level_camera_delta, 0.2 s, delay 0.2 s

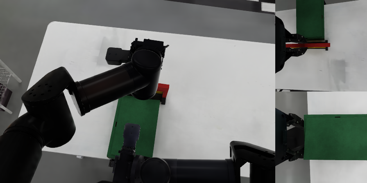R -33 909 68, 1 100 8, 99 0 -16, 70. L 26 823 360, 0 100 0, 16 0 99, 16. Camera 926, 0 93 37, 100 0 0

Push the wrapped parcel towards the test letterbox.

R507499540509500499501 L500502499500500500484
